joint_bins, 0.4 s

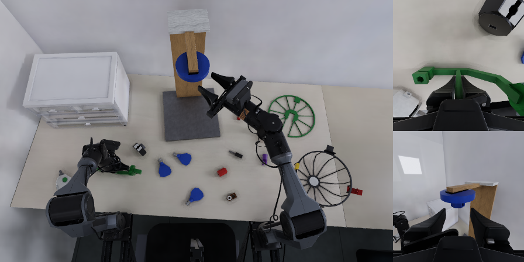R joints 11 88 -85 -88 -35 90, 401 -27 467, 60 80 1, 80 -60 -2, 54. L joints 8 87 -39 0 48 20, 211 341 62, -4 0 -100, -14 -99 1, 10. Camera -6 -3 1088, 37 0 -93, 6 -100 2

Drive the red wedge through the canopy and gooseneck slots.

129 119 143 135 140 113 141 129 122 125 126 136 128 0
